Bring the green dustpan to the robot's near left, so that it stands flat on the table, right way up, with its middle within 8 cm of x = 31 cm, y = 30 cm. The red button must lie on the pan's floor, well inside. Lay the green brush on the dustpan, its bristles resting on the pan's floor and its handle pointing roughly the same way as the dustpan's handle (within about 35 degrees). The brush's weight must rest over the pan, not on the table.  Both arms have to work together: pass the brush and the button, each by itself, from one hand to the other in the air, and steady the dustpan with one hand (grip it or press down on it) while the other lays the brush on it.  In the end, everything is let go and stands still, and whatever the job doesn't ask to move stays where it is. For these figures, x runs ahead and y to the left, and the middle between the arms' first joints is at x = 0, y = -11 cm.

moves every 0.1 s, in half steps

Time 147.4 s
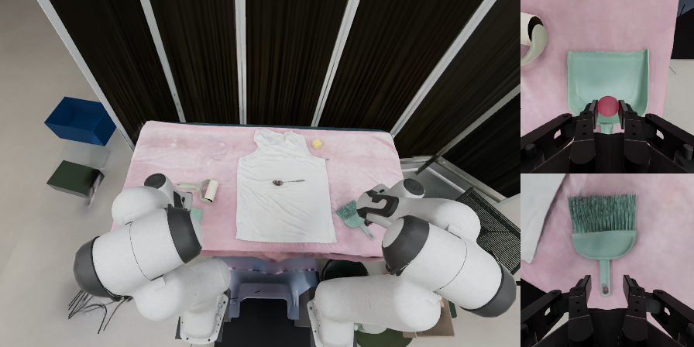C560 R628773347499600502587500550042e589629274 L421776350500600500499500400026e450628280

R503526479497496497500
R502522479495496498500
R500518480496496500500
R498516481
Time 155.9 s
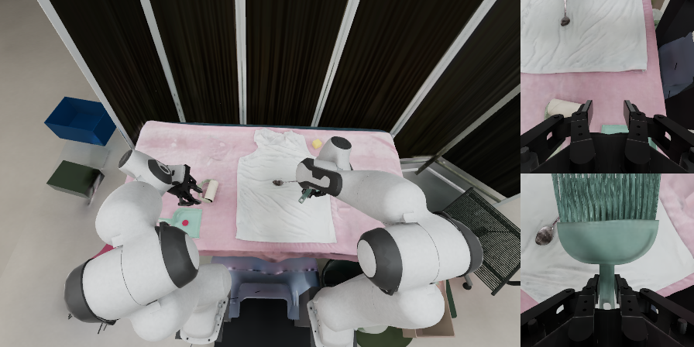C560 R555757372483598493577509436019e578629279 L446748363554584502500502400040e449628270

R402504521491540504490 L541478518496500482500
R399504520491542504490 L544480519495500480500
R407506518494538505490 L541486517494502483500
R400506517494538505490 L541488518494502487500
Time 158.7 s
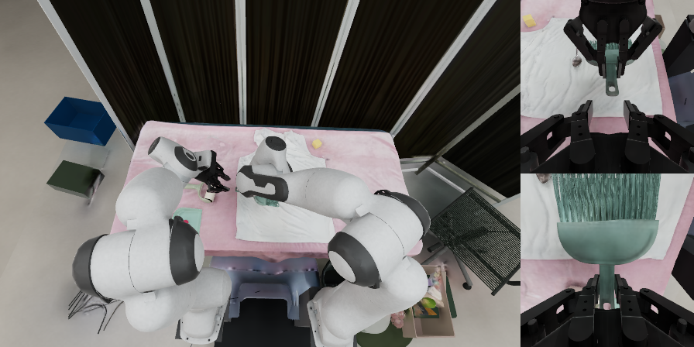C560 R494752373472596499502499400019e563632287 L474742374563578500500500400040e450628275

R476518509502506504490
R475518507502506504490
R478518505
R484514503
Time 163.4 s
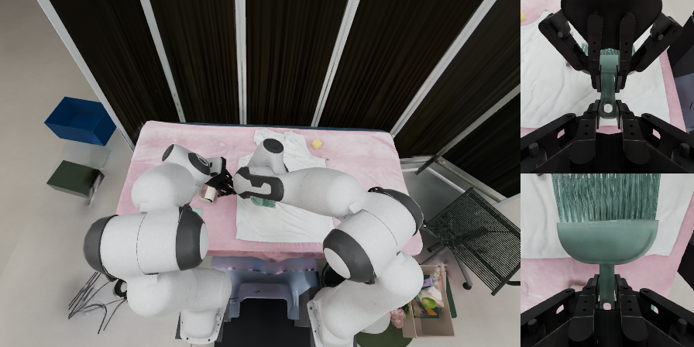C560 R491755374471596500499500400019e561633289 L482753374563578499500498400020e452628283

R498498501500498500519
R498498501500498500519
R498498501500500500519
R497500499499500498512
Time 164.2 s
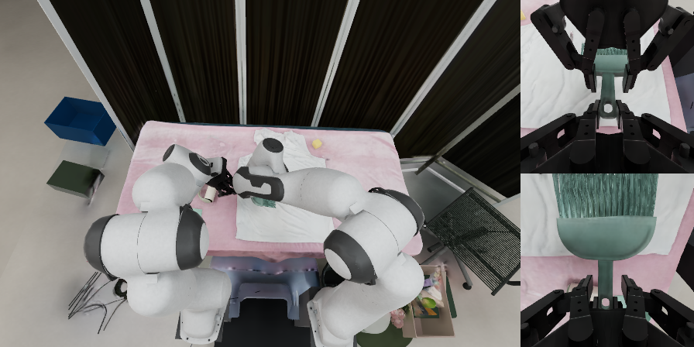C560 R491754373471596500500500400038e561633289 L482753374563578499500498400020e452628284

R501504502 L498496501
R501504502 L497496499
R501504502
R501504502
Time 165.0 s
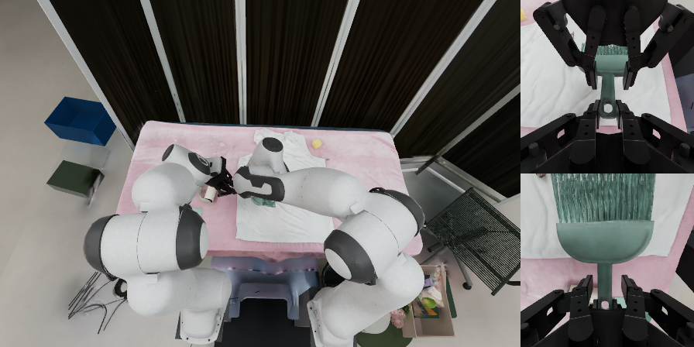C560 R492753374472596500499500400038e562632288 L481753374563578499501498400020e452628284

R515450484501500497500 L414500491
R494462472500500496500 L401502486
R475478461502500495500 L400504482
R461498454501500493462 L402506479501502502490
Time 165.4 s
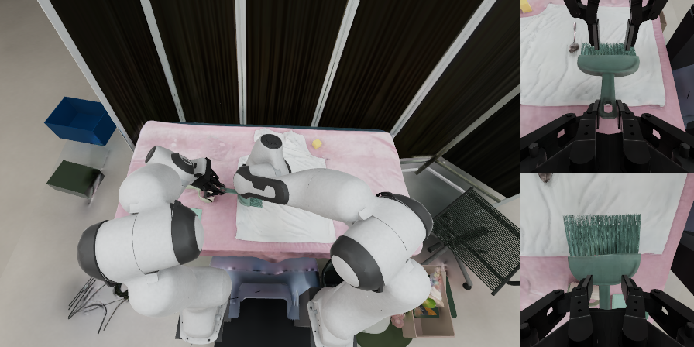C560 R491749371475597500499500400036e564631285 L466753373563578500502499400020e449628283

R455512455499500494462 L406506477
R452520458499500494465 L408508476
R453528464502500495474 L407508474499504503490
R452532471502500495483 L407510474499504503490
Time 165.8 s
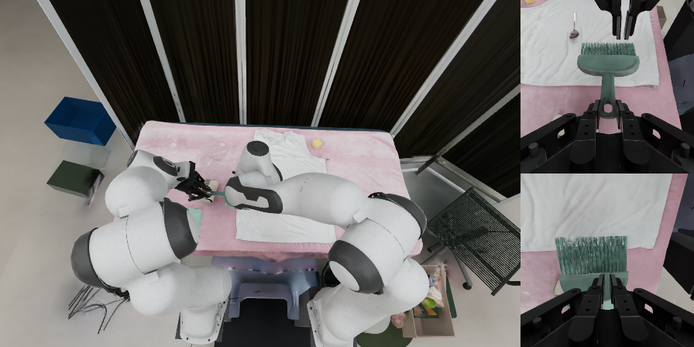C560 R484751364479598498500498400005e561632285 L452754370563578502503500400020e447629283

R448534478504502494491 L406512472497506503490
R444534484505502496500 L406514472497506503490
R441534487505502496500 L406514472499506503490
R440536488 L406514472
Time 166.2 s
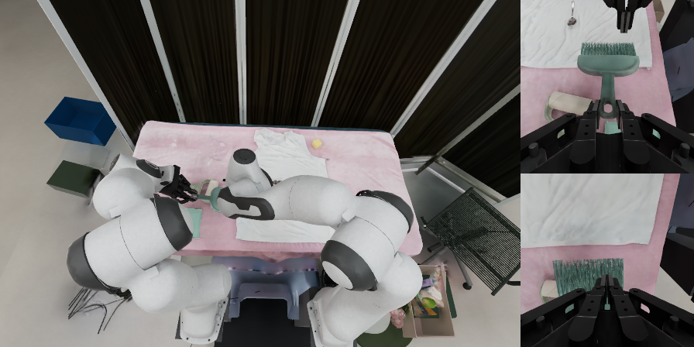C560 R478756359483599498499498400001e557633287 L437755366562579502503500400020e444629284

R439536491505500498499 L405516471
R439538491505500498499 L405518471
R439538491505500496499 L405518471496504502490
R437540491 L405520471496504502490
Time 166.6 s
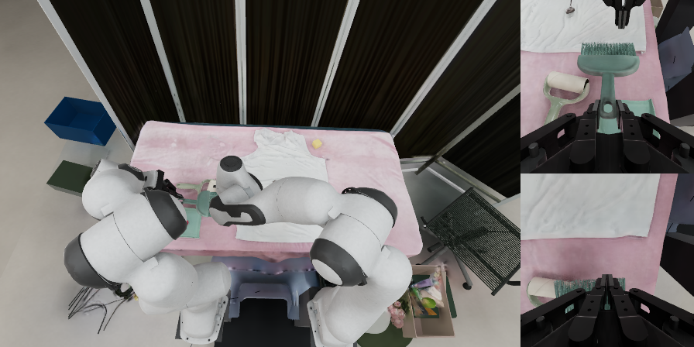C560 R471761356487599499500499400001e552636290 L423756362561579502503501400020e441630287

R437540491504500498499 L407520470496504502490
R437540491504500498499 L407522470496506502490
R436542494503500497499 L406524468496506502490
R436542494 L406528468496506502490
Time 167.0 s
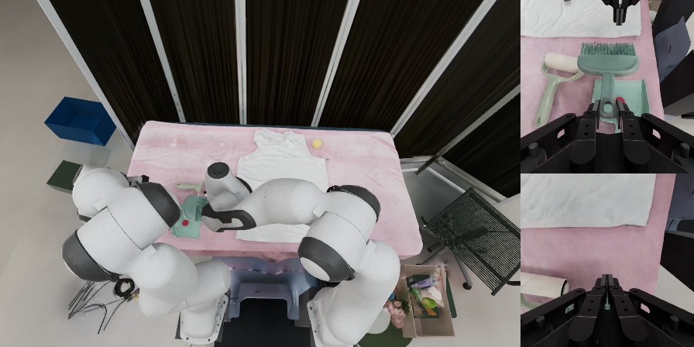C560 R464767353491600499500499400001e546639293 L409758357561579503504501400020e438631291

R436542494503502497499 L406530468496506500490
R438544495 L412540470496506500490
R442542498503500497499 L420546473496506500490
R447538500 L432548476496506500490
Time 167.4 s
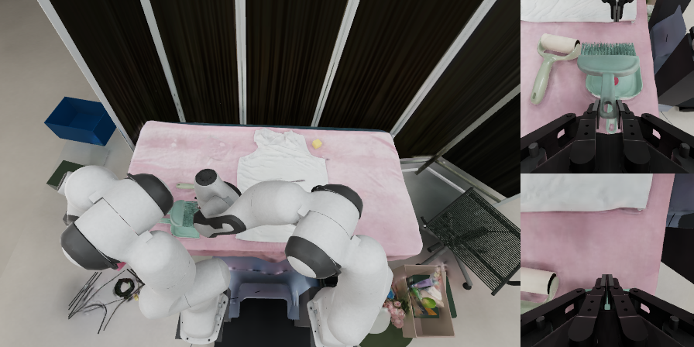C560 R456773350493600499499499400001e540643295 L397763353561579503504501400020e433634298

R455534503503500497499 L445544481496506500490
R468522508 L465532490496506500490
R473520508e479522516 L480518496
R476518509 L492508501
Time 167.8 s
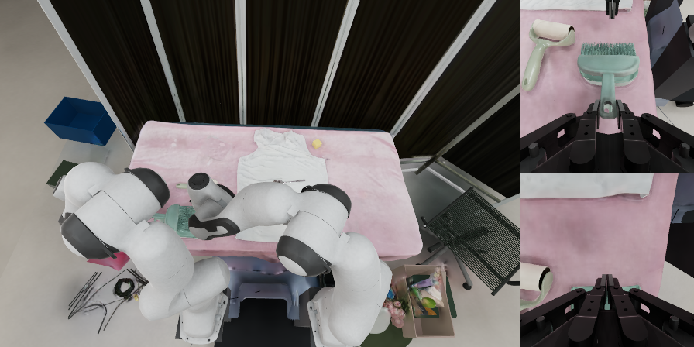C560 R452777350495600500499500400001e535647297 L391767351560580501503499400020e430637303

R474518505501500497499 L496504502
R475518503
R474518501
R476516500
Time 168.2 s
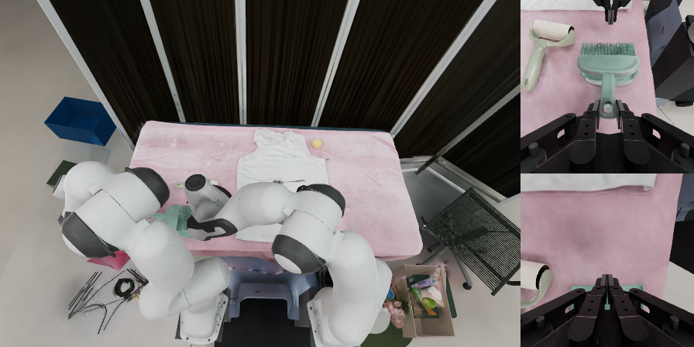C560 R450779350496600500499500400001e533649298 L391767351561580500502499400020e429637303

R478516499499500498499
R477514497
R479510498
R484506499
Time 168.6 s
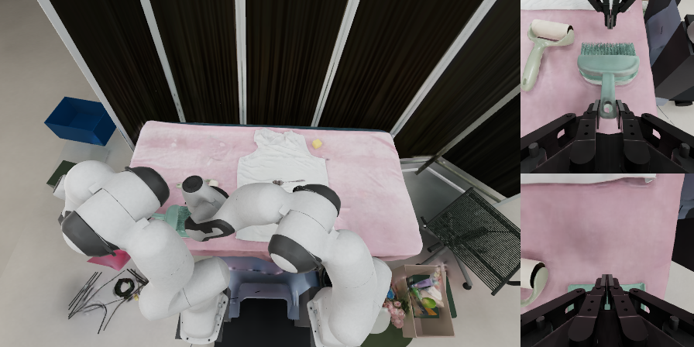C560 R448781350497600500499500400001e531651299 L391768351561579500501499400020e429638304

R489502501
R491500500
R492498501
R492498501
R493500499
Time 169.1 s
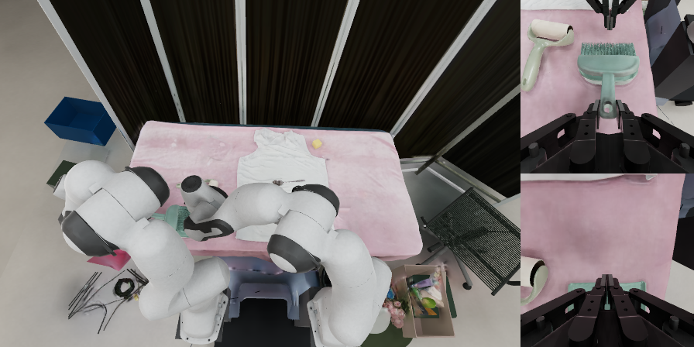C560 R447781350497600500499500400001e531651299 L391768351561579500501499400020e429638304

R495500498
hold
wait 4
R486516502 L504504500
R472532502 L506510499501500497490
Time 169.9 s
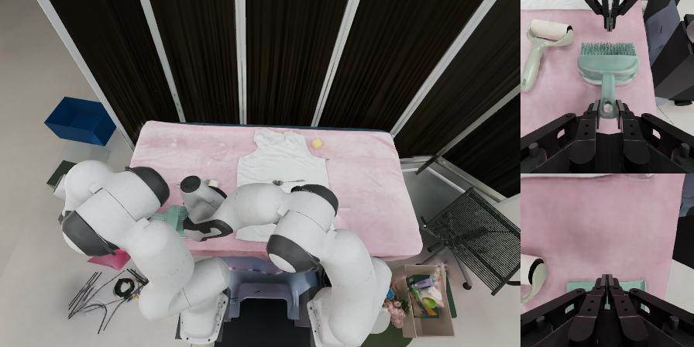C560 R446782350497600500499500400001e530652299 L391768351561579499501499400020e429638304

R466540502 L511516499
R467546504 L513520499
R474540505 L515524500503498497490
R481534506 L516526501
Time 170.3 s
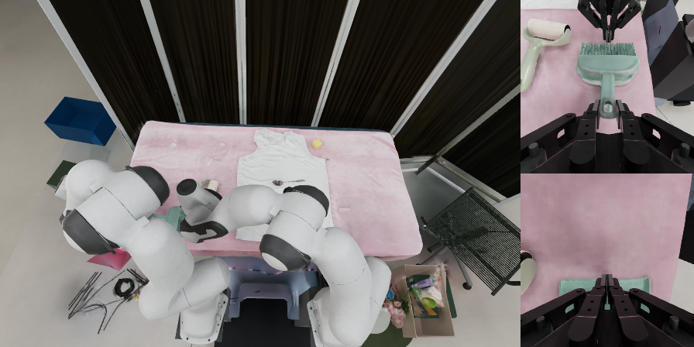C560 R442788350498600499499499400001e526657301 L392769350561579498500498400020e429638305

R486524508 L517528503505496496490
R490516507 L516530506505496496490
R493510508 L512532508505496496490
R494510505 L510534508505496498490
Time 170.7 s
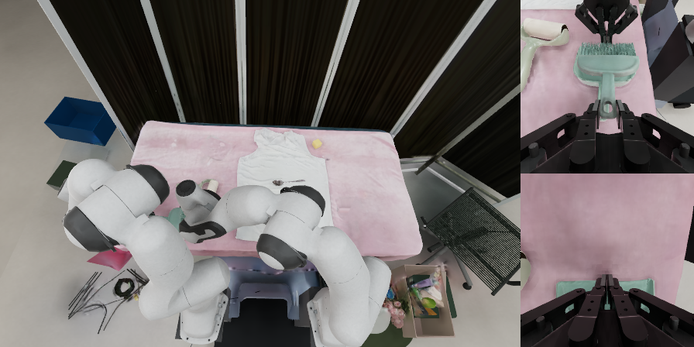C560 R442790350498600499499499400001e525659302 L393772349563578498500497400020e428639307

R494510505 L507532510505496498490
R494510505 L505532511504496500490
R494508505 L503530512504496500490
R493506508 L501530513504496500490
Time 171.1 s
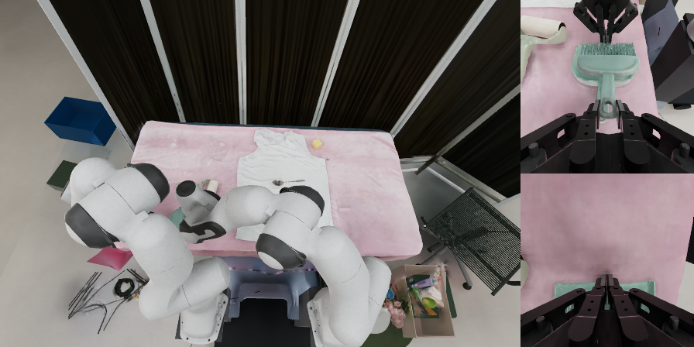C560 R442791350499600498499498400001e524659302 L394775349564577497500497400020e427640309

R493504508 L501530513506496499490
R493502508 L500532513507496501490
R493502508 L497526512505496502490
R494502505 L497520512505496502490
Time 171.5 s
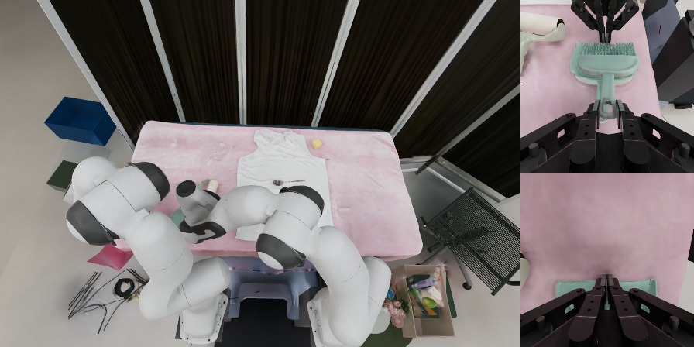C560 R441792350498600499499499400001e524660302 L394777349564577497499497400020e427641310

R497502503 L497514512504494500490
L498512514506494499490
L498512514506494499490
L497512512506496499490
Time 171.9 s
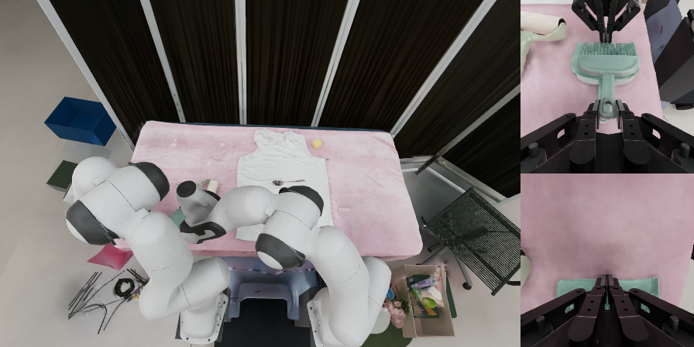C560 R440792351497600500499500400001e524660302 L394778350564577499500498400020e426642311

L498510510
L498508505
L498504505
hold
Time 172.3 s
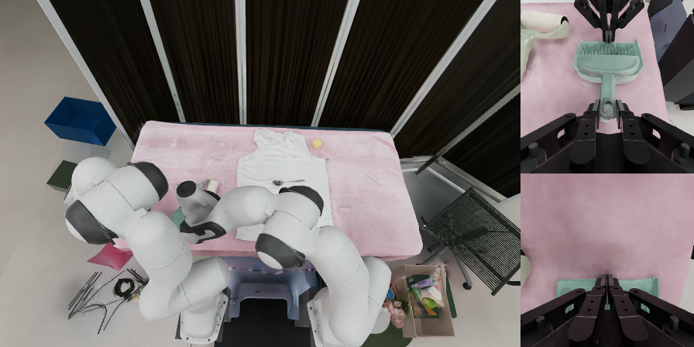C560 R440792351497600500499500400001e524660302 L394779351564577501501500400020e426642311

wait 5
R504504498
R504506498
R504506498
R504506500
R504506498 L501502497
R504506498 L501504497
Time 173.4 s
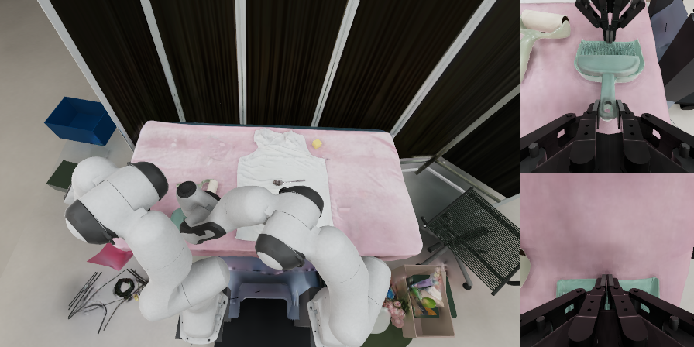C560 R440792351496600500499500400001e524660302 L394779351564577501501500400020e425642311

R504506500 L501504497
R504506498
R504506498
R504506498
R504506500
R504506500
R504506498
R504506498
R504506498
R504506498
R504506500
R504506498
R504506498
R504506498 L501502497499500503518
R504506500 L501502497499500503518
R504506498 L499502498499500503518
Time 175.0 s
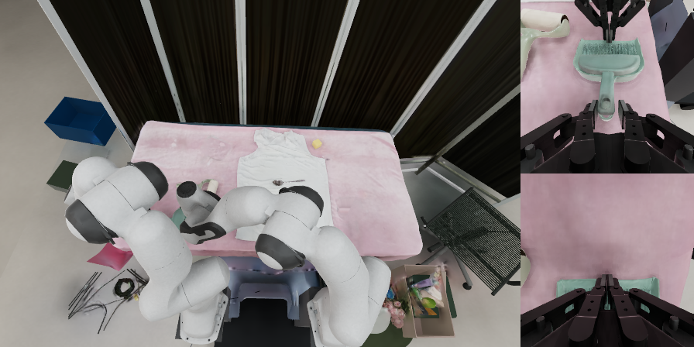C560 R440792351496600500499500400001e524660302 L394780350564577501501500400032e425643311

R504506498 L500498500500500500511
R504506498 L501494502
R504506498 L500492504
R504506498 L500492504
R504506498 L500492504
R504506498 L500492504
R504506500 L500492504
R504506498 L500492504
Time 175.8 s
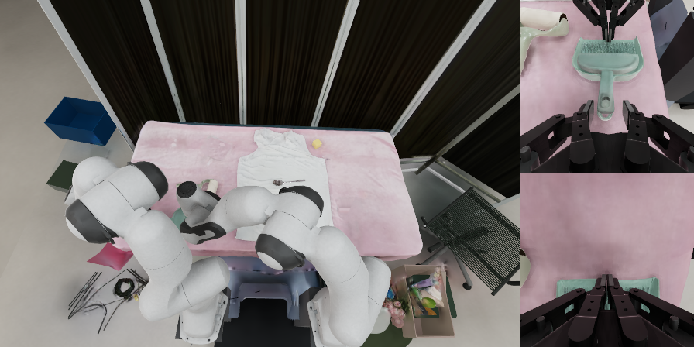C560 R440792351496600500499500400001e524660302 L394780350564577501501500400038e425643312

R504506498 L502494504
R504506498 L490482502
R504506498 L478468501
R511494499 L462446498
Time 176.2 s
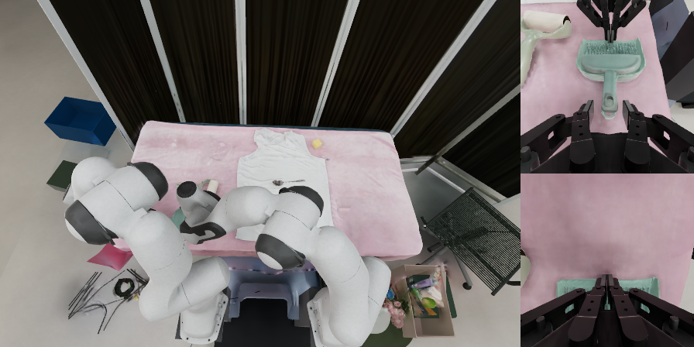C560 R440792351496600500499500400001e524660302 L392778352563577502501501400038e426642311

R515482500 L448428493
R519476498 L449430488
R532448498 L446412487494498501522
R541418499 L443400486491498500522
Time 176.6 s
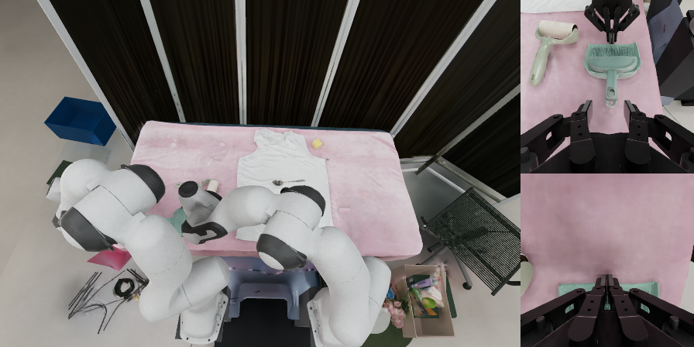C560 R443791351497600501499501400001e526658301 L385767352563577503501503400046e426640307

R554390497500500500540 L441384487491498500519
R564370495497500499540 L438376489491498500510
R561382490497498497540 L455412488492498501500
R553402487497496497540 L474452487492500501500
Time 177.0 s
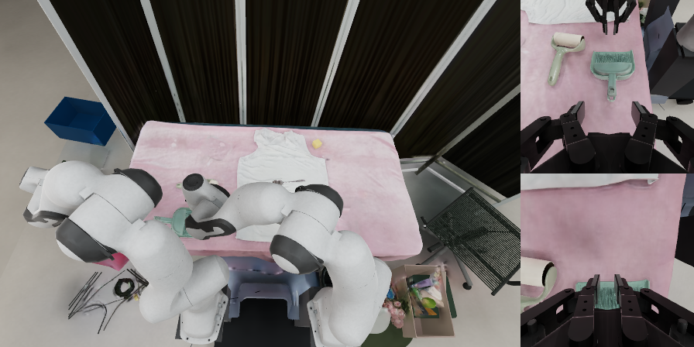C560 R449777352496600502496502400024e533649298 L377750352563578504502504400060e426638302

R542428485495496498540 L492486486491500500500
R533448485495494498531 L500504487490500498500
R527460488495494498523 L500508487490500498500
R522462490495494498515 L500508487490500498500
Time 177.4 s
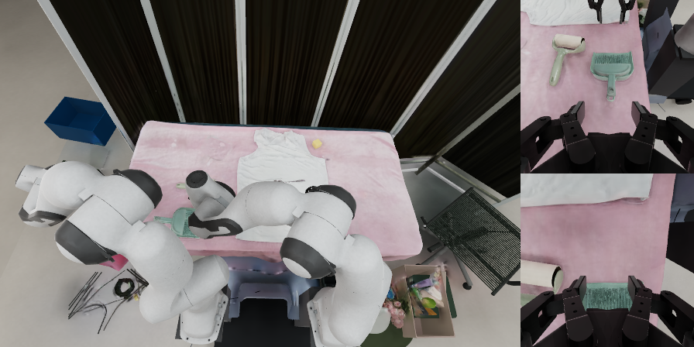C560 R453771352496600503496503400057e538644295 L377748352563577503501503400060e426637301

R520462491495494498506 L498508490491500500500
R518460492495494498500 L497506493493500499500
R518460492495494498500 L497504497
R516464491495494498500 L496500500
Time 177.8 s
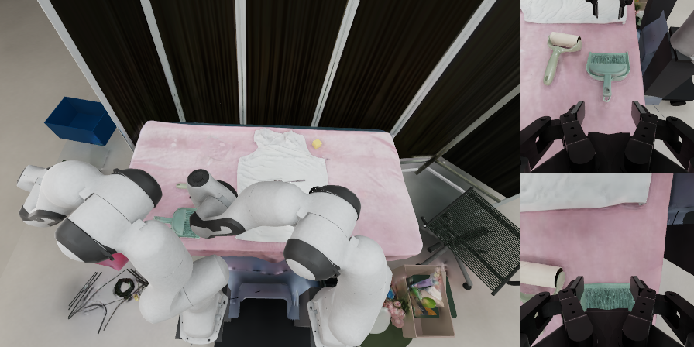C560 R454769352496600503496503400060e539643294 L377750351564577500502499400060e426638302

R512470492495494498500 L496498502
R510474493492494497500 L496498502
R508478494492494497500
R507478492493494499500
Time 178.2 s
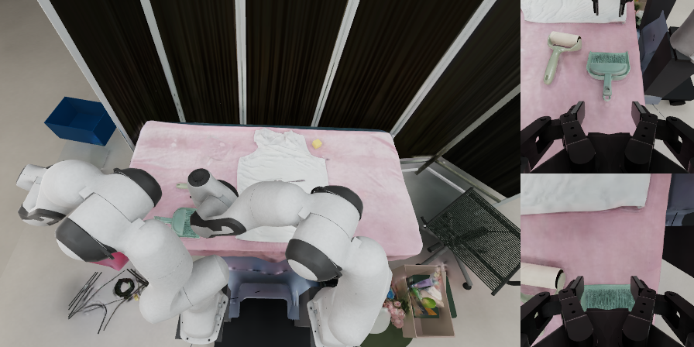C560 R455768351497600503497503400060e540642293 L376749351564577500501499400060e426638302

R504478494495494498500
R501478493496496500500
R497484493
R495492494
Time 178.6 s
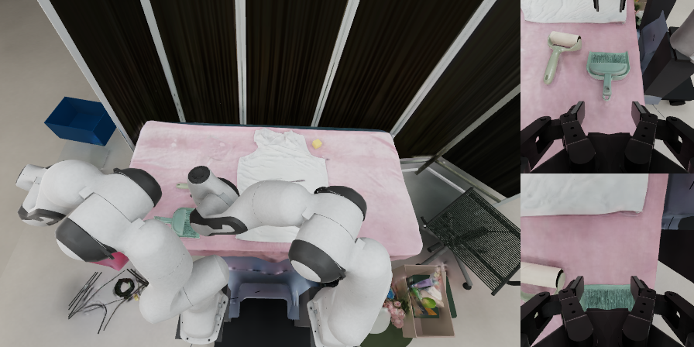C560 R456765351497600501499501400060e542641293 L376749351564577500502499400060e426638302

R495498498
R496504500
R496504502
R496504502
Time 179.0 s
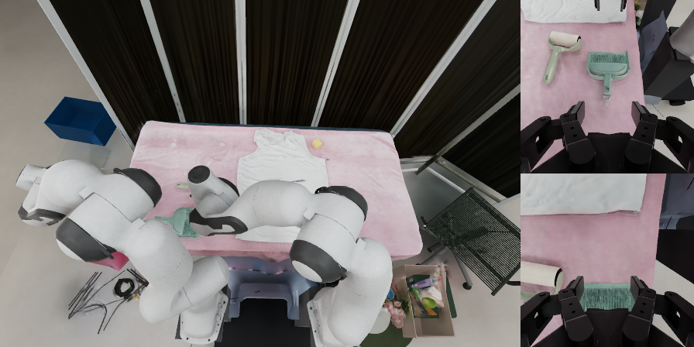C560 R456765350497600500499500400060e542641293 L376749351564577500501499400060e426638302

R496504502
R496504502
R497504503
R497504503
R497504503
R496504502
R496502502
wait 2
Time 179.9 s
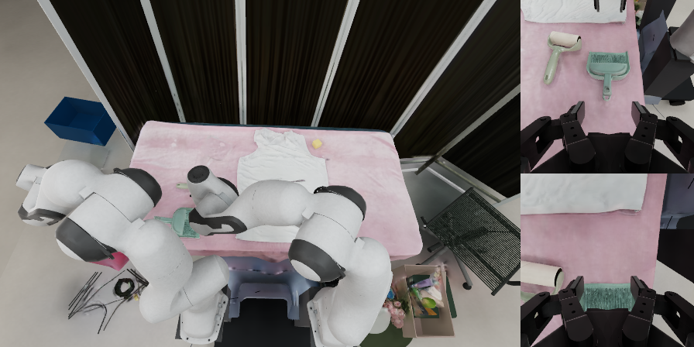C560 R456765351497600500499500400060e541641293 L376749351564577500501499400060e426638302

hold
hold
hold
hold
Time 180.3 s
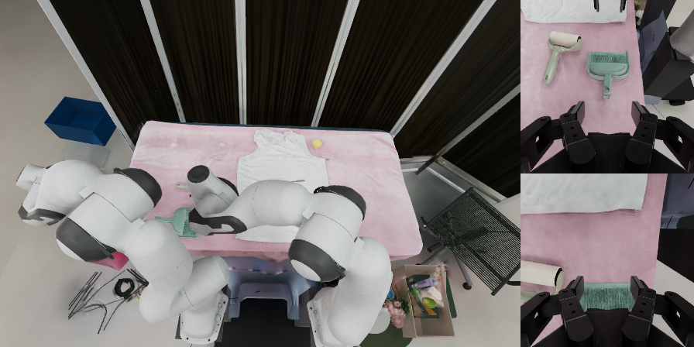C560 R456765351497600500499500400060e541641293 L376749351564577500501499400060e426638302

hold
hold
hold
hold
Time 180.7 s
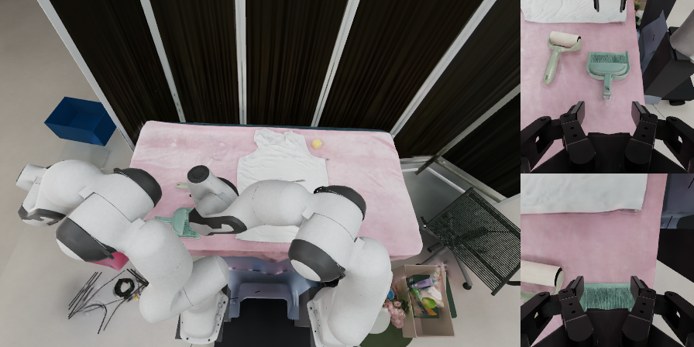C560 R456765351497600500499500400060e541641293 L376749351564577500501499400060e426638302

hold
hold
hold
hold
